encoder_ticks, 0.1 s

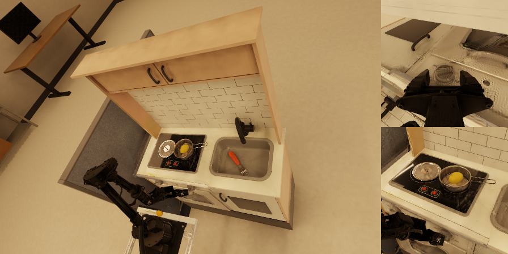R joints 32 24 72 63 -42 -33, 176 -6 35, 49 -41 -77, 3 89 -46, 55. Camera -11 -499 844, 47 50 -73, 25 -87 -43
2410,2321,2872,2762,1571,1670,55

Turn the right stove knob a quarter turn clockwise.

2439,2373,2850,2811,1548,1650,56
